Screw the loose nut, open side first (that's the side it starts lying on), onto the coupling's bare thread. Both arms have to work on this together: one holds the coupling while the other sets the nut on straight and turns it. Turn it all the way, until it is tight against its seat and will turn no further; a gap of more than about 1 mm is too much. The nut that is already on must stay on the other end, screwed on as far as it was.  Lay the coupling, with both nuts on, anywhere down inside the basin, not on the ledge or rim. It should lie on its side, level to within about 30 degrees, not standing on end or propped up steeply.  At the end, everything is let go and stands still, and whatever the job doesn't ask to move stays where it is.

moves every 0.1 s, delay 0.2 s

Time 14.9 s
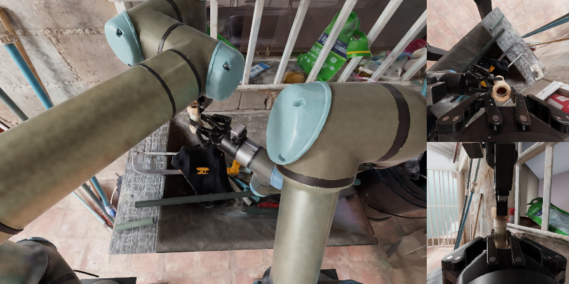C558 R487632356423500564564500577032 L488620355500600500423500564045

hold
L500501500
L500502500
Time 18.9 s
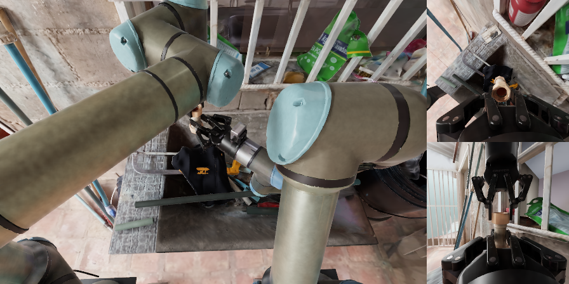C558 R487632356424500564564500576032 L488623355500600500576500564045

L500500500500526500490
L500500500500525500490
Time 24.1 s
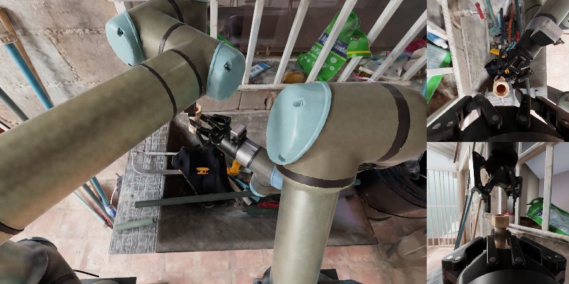C558 R487632356423500564564500577032 L487617355499600499491499400070

R517515503498497480490 L465468482
R526523505497496471490 L458471478
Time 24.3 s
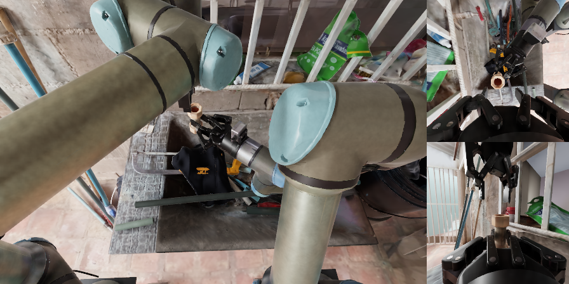C558 R488634356423505563563497577032 L482610353499600499491499400070

R530526506497495466490 L457472477
R534529506496494462490 L460476479
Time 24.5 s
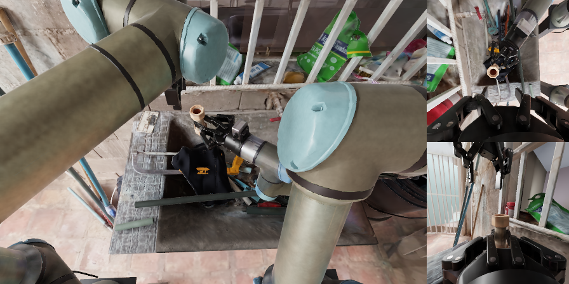C558 R491636357423516562561491579032 L477606350499600499491499400070

R535529506496494462490 L465479481
R536529506496494461490 L475486487
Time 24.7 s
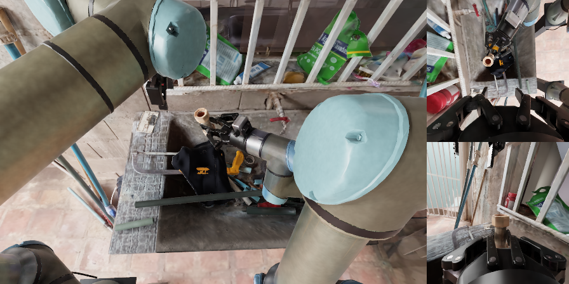C558 R497642358426534559556481581032 L469601346499600499491499400070

R536529507496494461490 L482489490
R535528507496494461490 L492495496
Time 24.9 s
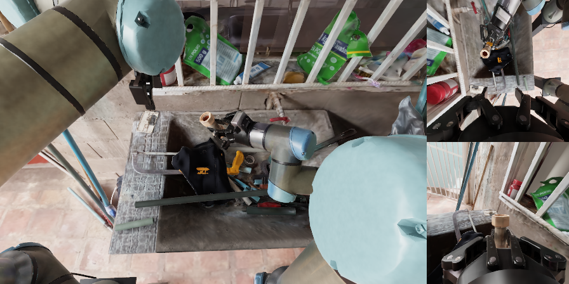C558 R505649359438557554544469584031 L462597343499600499491499400070

R535529507496494462490 L496498498
R534529507496494462490
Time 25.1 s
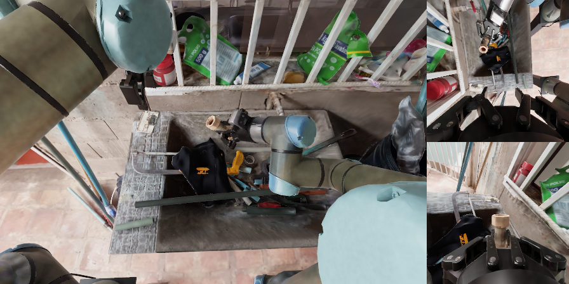C558 R512654360452572550532462587031 L460596342499600499491499400070

R534529507495494463490
R529534510496495468490
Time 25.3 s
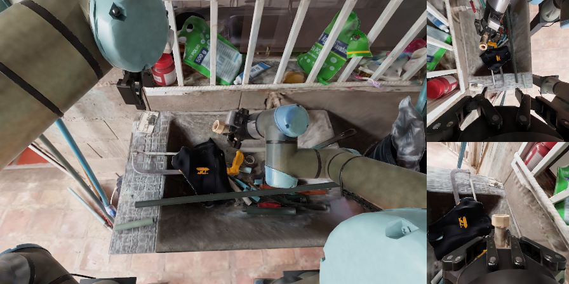C558 R518659362468583546520458589031 L460596342499600499491499400070

R525539513497496474490
R514547518498498484490
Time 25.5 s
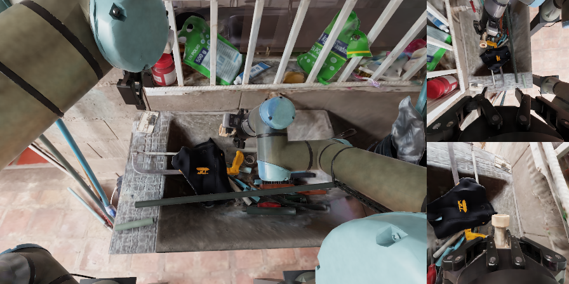C558 R522663363482588543510458590031 L460596342499600499491499400070

R508551521499499490490
R501553523499500497490
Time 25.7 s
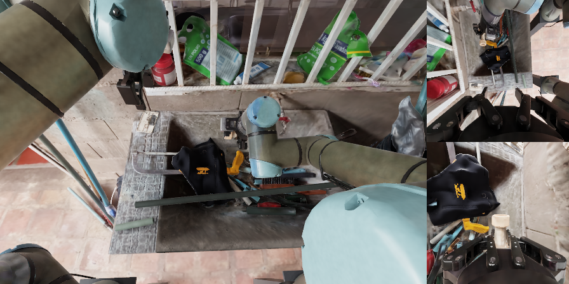C558 R527670365495591541502459591031 L460596342499600499491499400070

R500552523
R499546521
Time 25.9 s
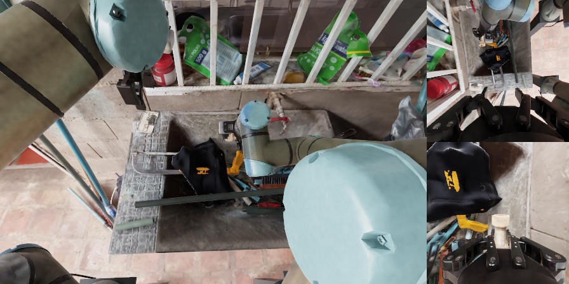C558 R528682370500591541499459591031 L460596342499600499491499400070

R500542518
R500532514
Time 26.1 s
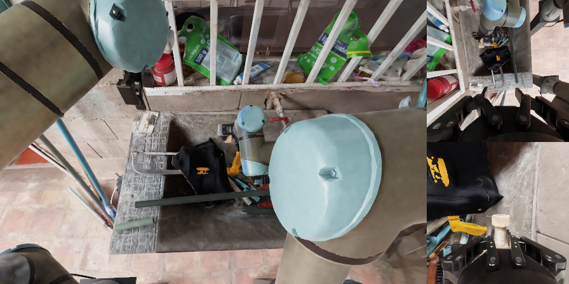C558 R528689373499592540499460592031 L460596342499600499491499400070

R500526512
R500516508
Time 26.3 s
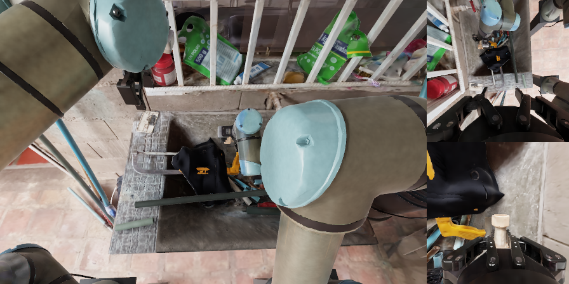C558 R528696376499592540499460592031 L460596342499600499491499400070

R500512505
R500506502
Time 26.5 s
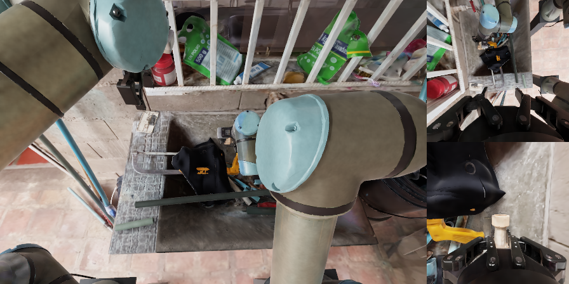C558 R528700378499592540499460592031 L460596342499600499491499400070

R500503502
hold
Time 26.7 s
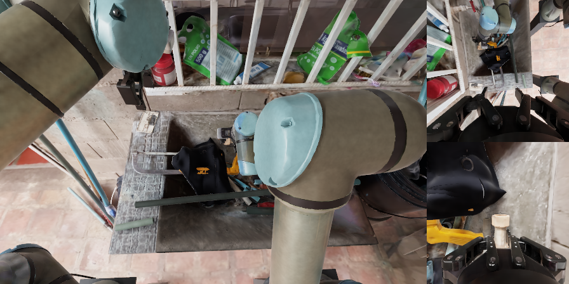C558 R528702379499592540499460592031 L460596342499600499491499400070

hold
hold
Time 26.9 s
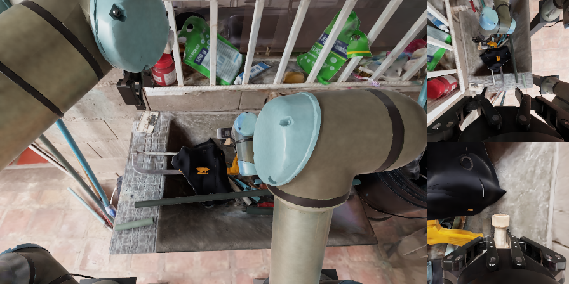C558 R528702379499591540499460591031 L460596342499600499491499400070

hold
R500502500
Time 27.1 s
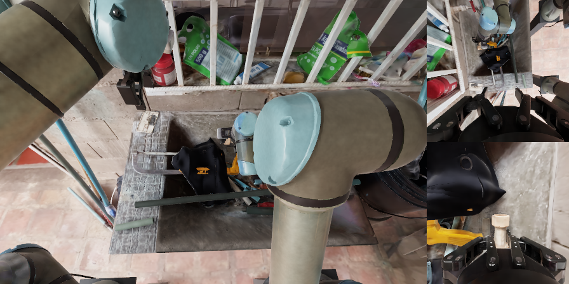C558 R528702379499592540499460592031 L460596342499600499491499400070

R500502501
R500503501
R500502502
R500502501
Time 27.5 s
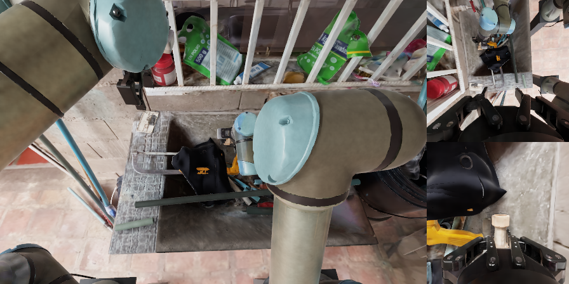C558 R528703379499592540499460592031 L460596342499600499491499400070

R500501501
R500502501
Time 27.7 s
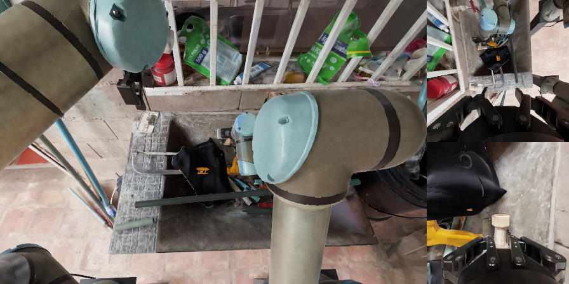C558 R528703379499592540499460592031 L460596342499600499491499400070

R500502502
R500502502
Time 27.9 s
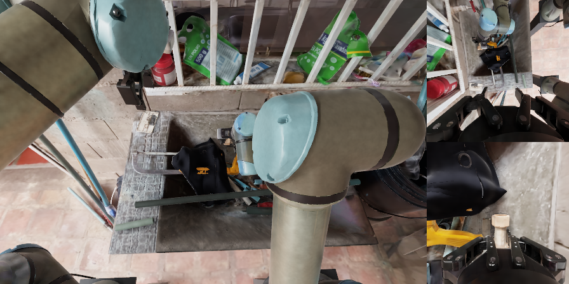C558 R528703379499592540499460592031 L460596342499600499491499400070

R500502501
R500502501
